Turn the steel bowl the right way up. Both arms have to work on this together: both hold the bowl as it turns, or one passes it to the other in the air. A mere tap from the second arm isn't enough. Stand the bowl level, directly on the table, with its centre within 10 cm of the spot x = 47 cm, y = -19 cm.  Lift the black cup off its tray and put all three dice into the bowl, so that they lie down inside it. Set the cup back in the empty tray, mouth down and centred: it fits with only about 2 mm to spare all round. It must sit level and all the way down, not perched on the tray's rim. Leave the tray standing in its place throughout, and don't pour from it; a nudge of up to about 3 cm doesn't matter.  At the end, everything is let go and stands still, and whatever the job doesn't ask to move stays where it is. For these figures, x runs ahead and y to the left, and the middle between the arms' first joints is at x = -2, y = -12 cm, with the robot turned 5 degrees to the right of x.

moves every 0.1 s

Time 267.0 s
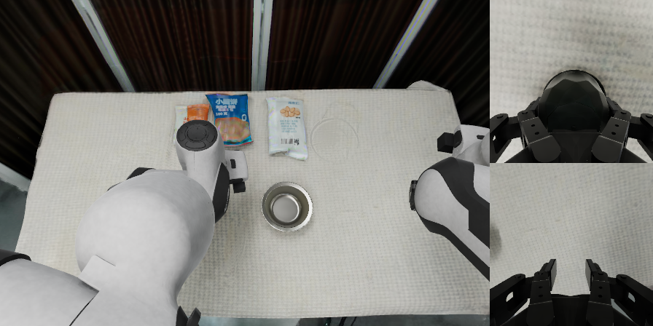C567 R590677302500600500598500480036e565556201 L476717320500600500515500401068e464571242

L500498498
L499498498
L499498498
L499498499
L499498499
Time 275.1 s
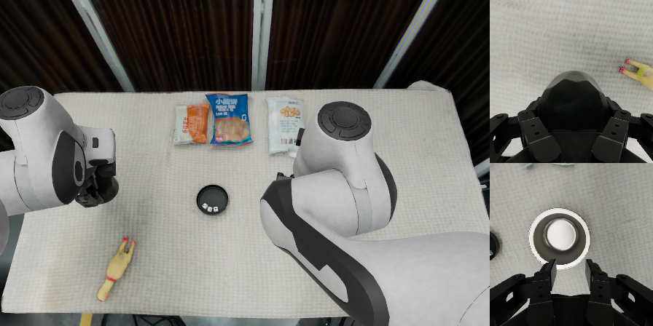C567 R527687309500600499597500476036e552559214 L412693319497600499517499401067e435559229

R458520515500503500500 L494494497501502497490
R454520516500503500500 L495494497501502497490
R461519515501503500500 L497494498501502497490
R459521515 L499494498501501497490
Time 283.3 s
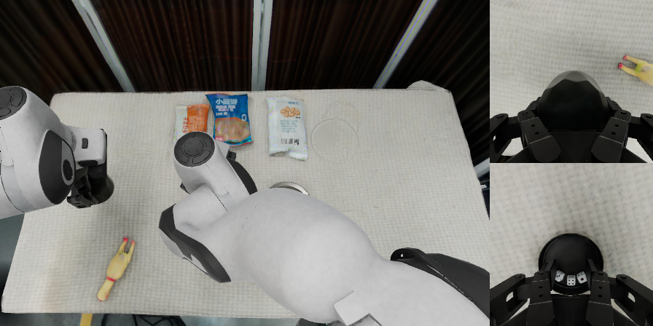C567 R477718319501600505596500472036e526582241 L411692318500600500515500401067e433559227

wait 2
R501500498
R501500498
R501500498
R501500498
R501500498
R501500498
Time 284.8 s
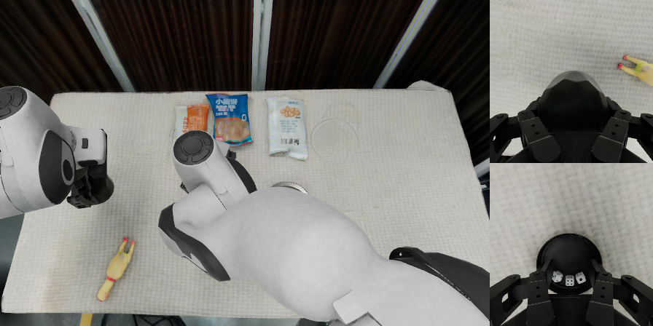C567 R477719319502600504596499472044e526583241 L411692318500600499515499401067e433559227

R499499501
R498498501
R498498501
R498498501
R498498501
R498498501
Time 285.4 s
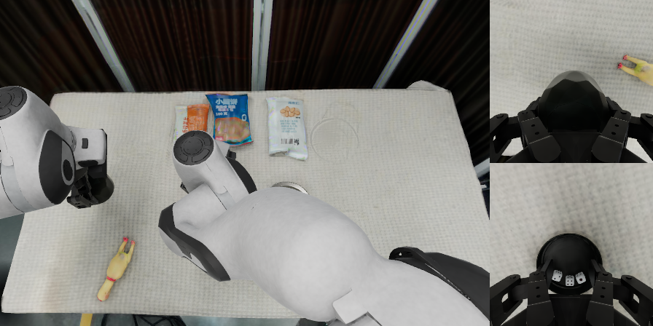C567 R477719319502600504596499472043e526583241 L411692318500600499515499401067e433559227

R499499501
R499499499
R499499498499500500500
R499500496
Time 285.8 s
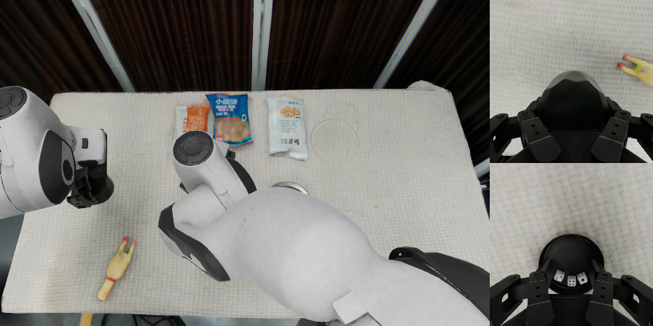C567 R476719319501600505596500472043e526583241 L411692318500600499515499401067e433559227

R499501495498500501500
R500501493497500501500
R500502492496500501500
R501502491495500501500
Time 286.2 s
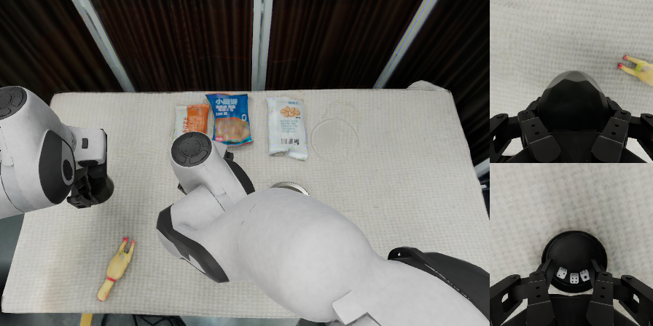C567 R475719319501600504596500473043e526583241 L411692318500600499515499401067e433559227

R502502490495500501500
R502502491495501501500
R502502491495501501500
R503502492495500501500
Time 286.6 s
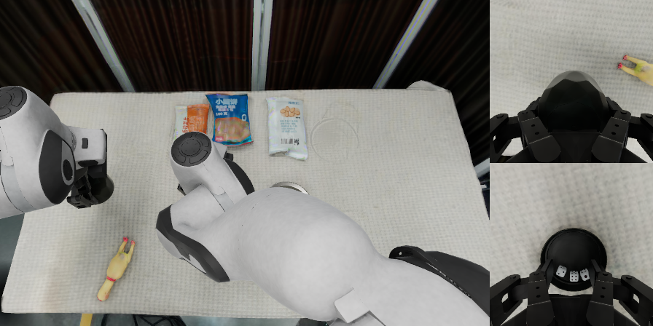C567 R475719318501600503596500473043e526583241 L411692318500600499515499401067e433559227

R503502492496500501500
R503502493496500501500
R502502493496500501500
R502502493496500501500
R503502493496500501500
R502501494496500501500
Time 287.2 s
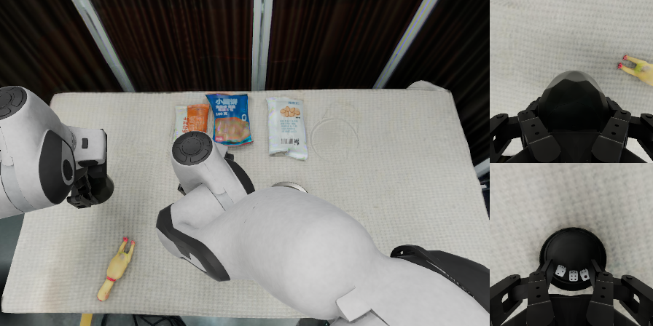C567 R475719317500600502596500472043e527583241 L411692318500600499515499401067e433559227

R502501495497500501500
R501501496
R500500498
hold
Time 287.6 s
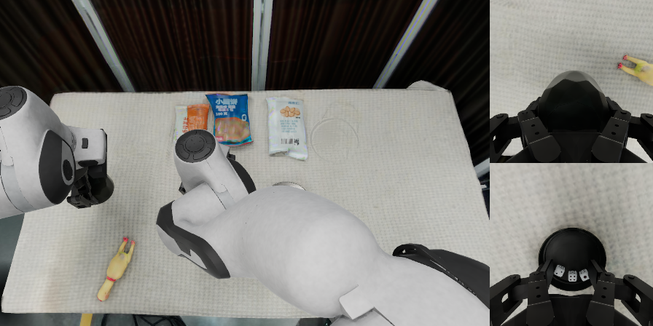C567 R476719316500600499596500472043e527583242 L411692318500600499515499401067e433559227

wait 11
R500500499
R501500498
R501500497499500500500
R501500495
R500500495498500499500
R501500495
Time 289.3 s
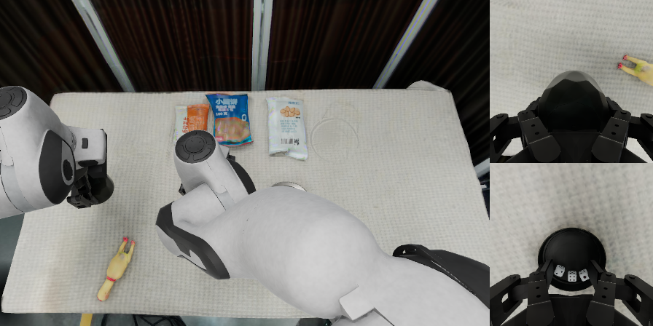C567 R476720315500600498596500472043e527583241 L411692318500600499515499401067e433559227

R500499497
hold
hold
hold
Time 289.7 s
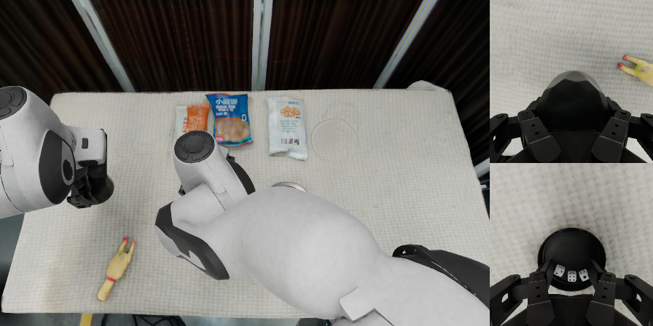C567 R476720314500600498596499472043e527582241 L411692318500600499515499401067e433559227

hold
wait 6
R501501501500499500500
R501501501500498500500
R501501500499494500500
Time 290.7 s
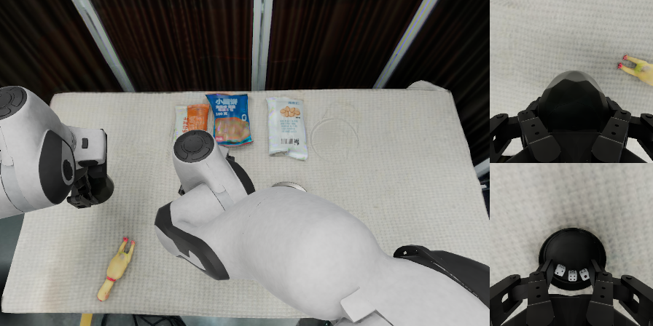C567 R476719314500600497596499473043e527582241 L411692318500600499515499401067e433559227

R502501499499491500500
R502501499499488500500
R502501499499487500500
R503501499499486500500
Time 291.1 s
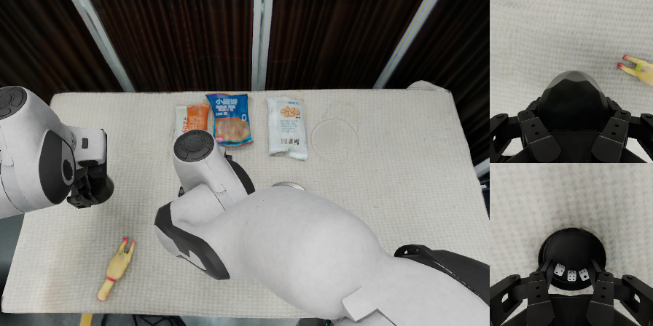C567 R476719313501600496599499483043e528582241 L411692318500600499515499401067e433559227

R504501499499486500500
R504500500499489499500
R504500501500491499500
R503500502501494499500
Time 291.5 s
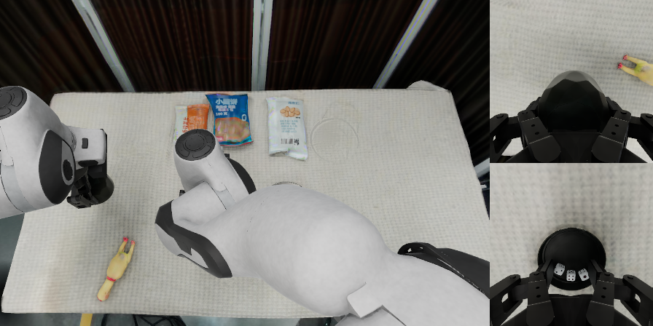C567 R476719312500600494600499492043e528582242 L411692318500600499515499401067e433559227

R503500502501496499500
R503500503501497499500
R503500503501497499500
R503500503501498499500
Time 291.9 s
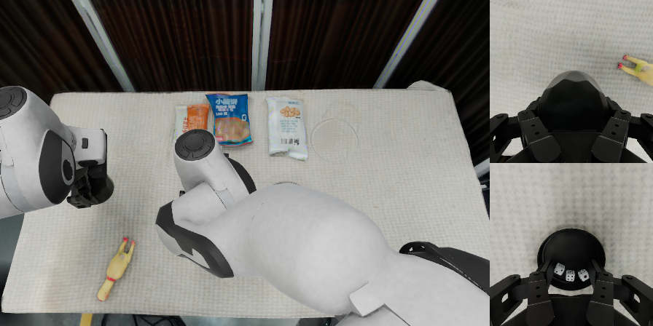C567 R477719313501600494600499495043e529582242 L411692318500600499515499401067e433559227

R502500502
hold
hold
hold
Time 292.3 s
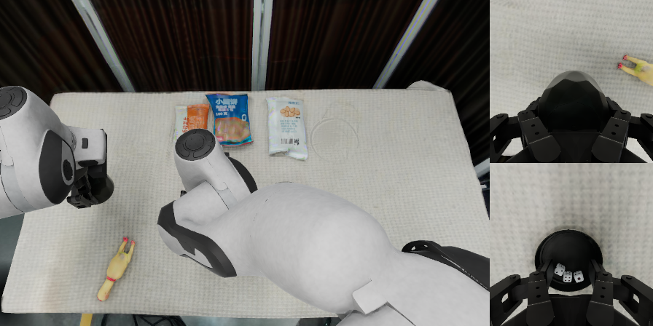C567 R477719313501600495600498496043e529582242 L411692318500600499515499401067e433559227

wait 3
R499501501501498500500
R499501501501497500500
R499500502501491500500
R498500502501487501500
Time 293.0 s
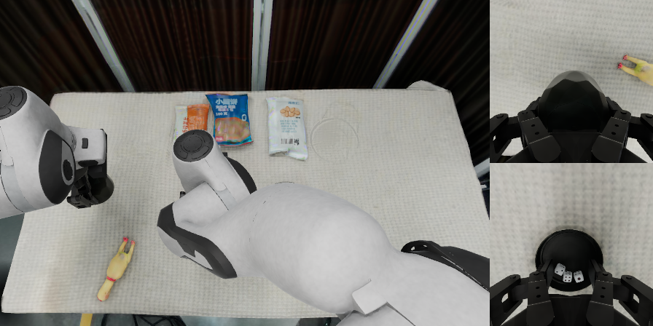C567 R477719313502600495600498500043e529582242 L411692318500600499515499401067e433559227

R498500503501482502500
R498501504501479502500
R498501505501478502500
R498501505501477502500
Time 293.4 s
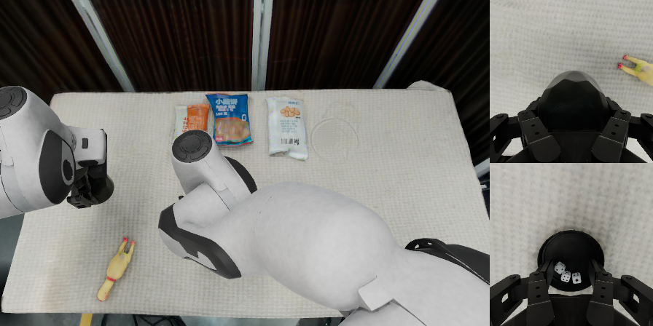C567 R477719313503600496598498520043e530582243 L411692318500600499515499401067e433559227

R497502504501477503500
R496502504501477503500
R496503505501477503500
R497504504501477502500
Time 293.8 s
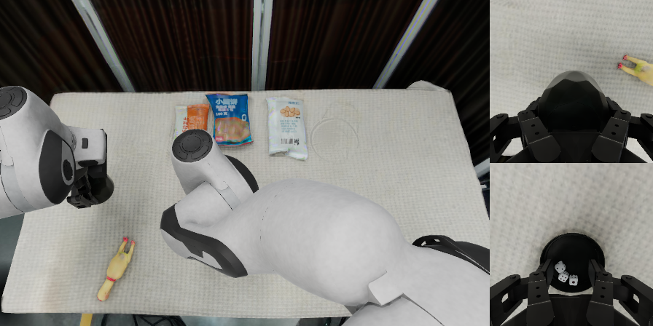C567 R476718314502600497591499542043e532582244 L411692318500600499515499401067e433559227

R497505504501477502500
R496505504501477503500
R496505504501477503500
R496505504501476503500
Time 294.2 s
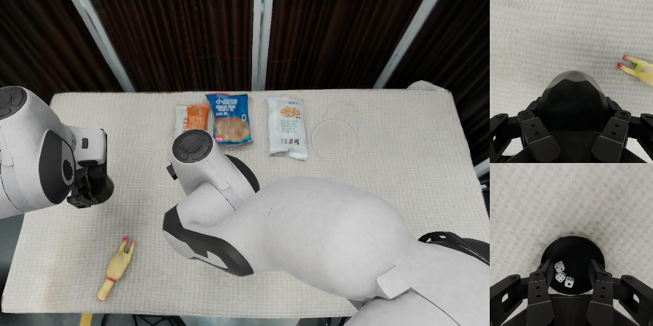C567 R476718315501600499579500561043e534582245 L411692318500600499515499401067e433559227

R497505504501478502500
R497505504501479502500
R496506503500484502500
R496506503500488502500
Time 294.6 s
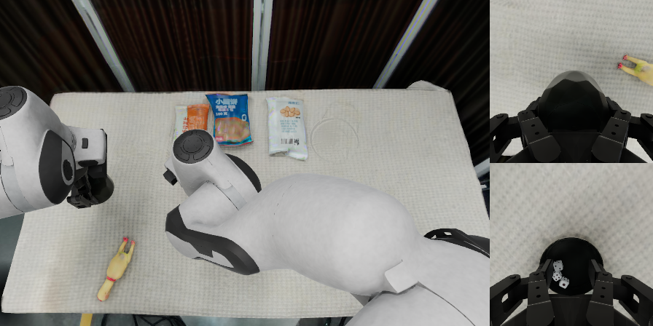C567 R476718315500600499566500575043e535582246 L411692318500600499515499401067e433559227

R497506503500492502500
R497506503500495502500
R497506503500497502500
R497505503
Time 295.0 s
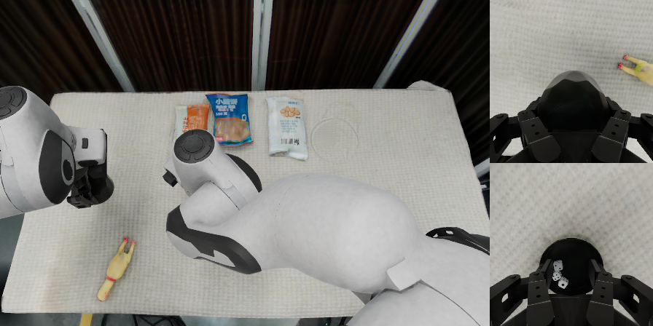C567 R476718315500600499563501578043e536583246 L411692318500600499515499401067e433559227

R497505502
R498505502
R498504502
R498502502
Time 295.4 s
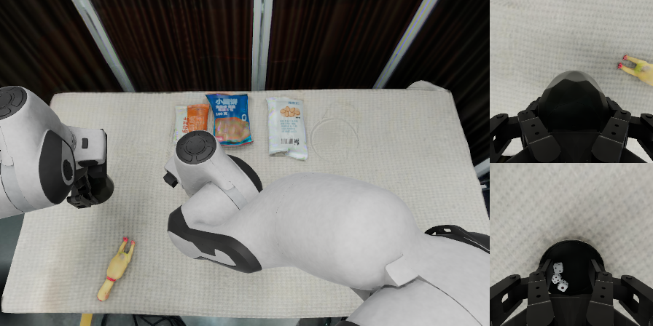C567 R475719315499600499562501579043e536583247 L411692318500600499515499401067e433559227

R498501502
R499500502
hold
hold
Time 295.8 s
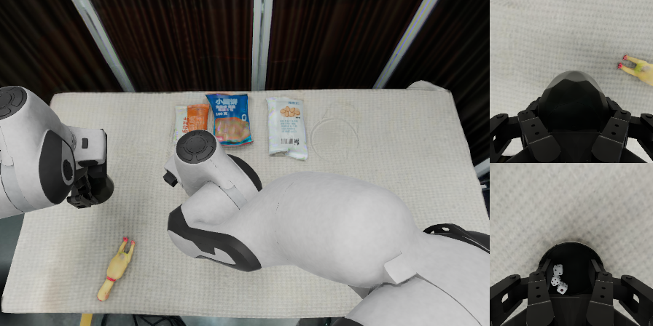C567 R475719316498600499562501579043e536584247 L411692318500600499515499401067e433559227

hold
hold
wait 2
R500499499500500500460
R500499499500500500460
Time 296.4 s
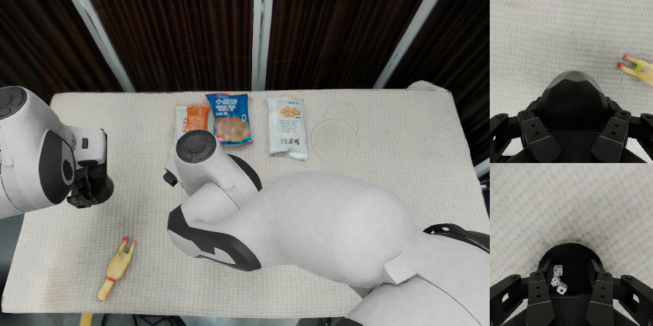C567 R475719316498600500562501579036e536584247 L411692318500600499515499401067e433559227

R500499499500500500460
R500499499500500500471
R500499499500500500485
R500500499500500500491
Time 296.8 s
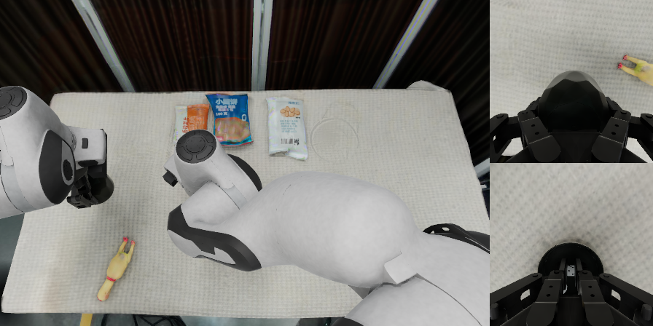C567 R475719316498600500561501579009e536584247 L411692318500600499515499401067e433559227

R500500499500500500491
R500500499500500500491
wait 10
R501500500
hold
R502499502
R503499504
R504499507
R506499511
R506499514
R505499517
R503499518
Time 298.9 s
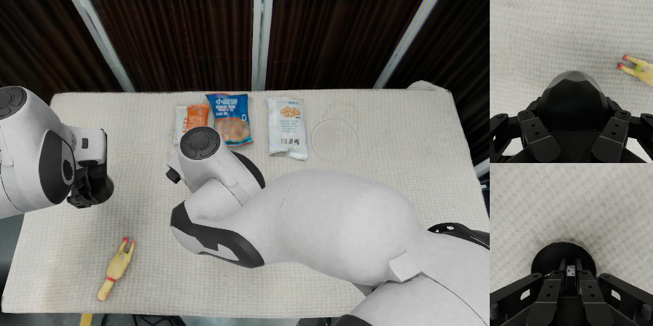C567 R476719318498600500561501579009e537584247 L411692318500600499515499401067e433559227

R501500518
R500501515
R500502514
R500503514
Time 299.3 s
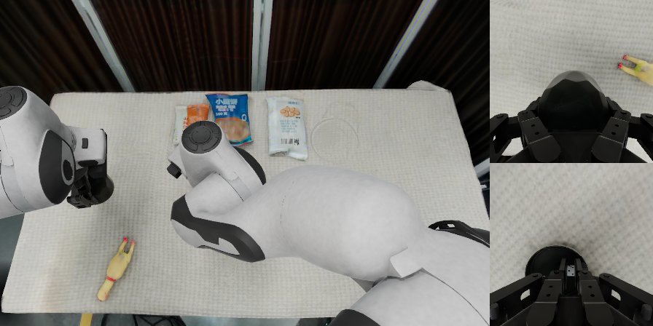C567 R477718321498600501561501579009e537585248 L411692318500600499515499401067e433559227

R500503514
R501502514
R501502512
R501502511
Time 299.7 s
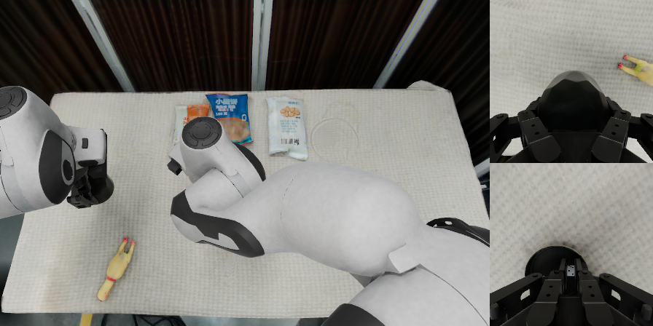C567 R477719323498600500561501579009e537586249 L411692318500600499515499401067e433559227

R501502509
R501502507
R501502507
R501502506
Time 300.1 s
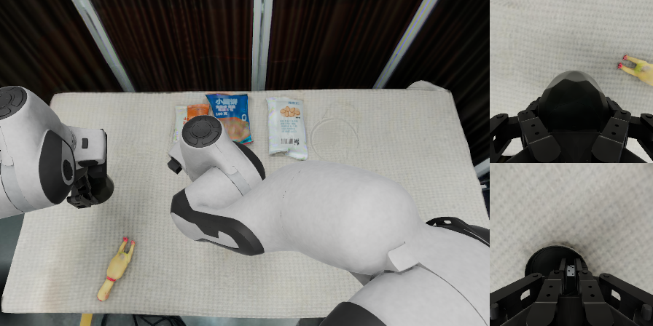C567 R477719324498600500561501579009e537586250 L411692318500600499515499401067e433559227

R500502506
R500502504
R500501502
hold
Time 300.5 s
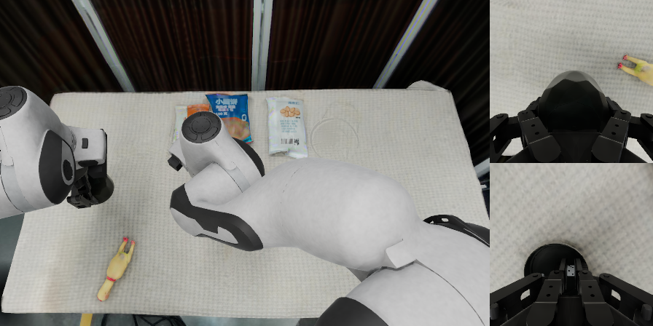C567 R477719325498600500561501579009e537587250 L411692318500600499515499401067e433559227

hold
hold
hold
hold
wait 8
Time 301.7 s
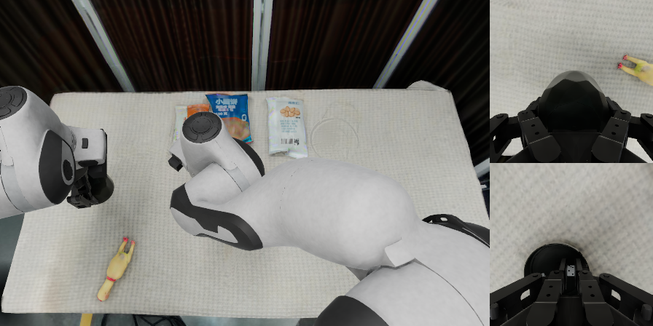C567 R477719325498600499562502579009e537588251 L411692318500600499515499401067e433559227

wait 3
R500498499
R500497499
R501494497
R501491496
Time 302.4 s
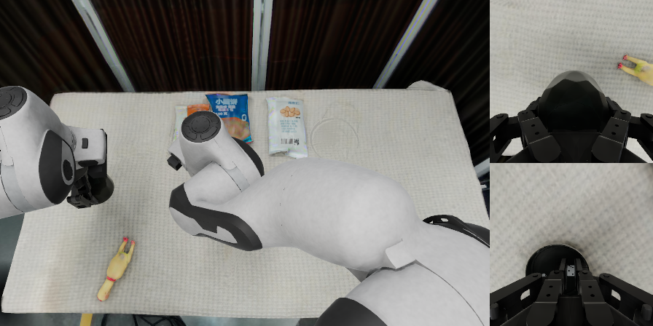C567 R476718325498600500562501579009e537587250 L411692318500600499515499401067e433559227

R502485494500501499491
R502479491499502499491
R506467489499508499491
R510458488499514499491
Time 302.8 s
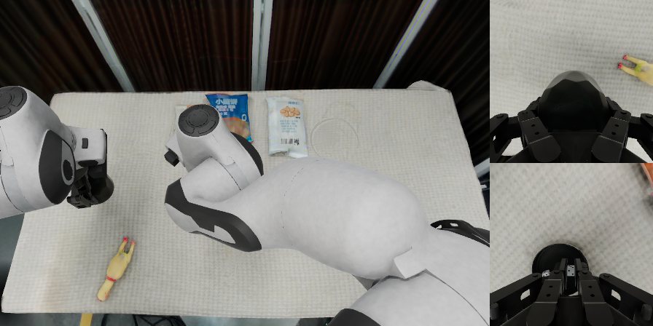C567 R476712325498600500564502577009e537584247 L411692318500600499515499401067e433559227

R526463485499519499491
R540472482499522498491
R545485482499520498491
R552495481499519498491
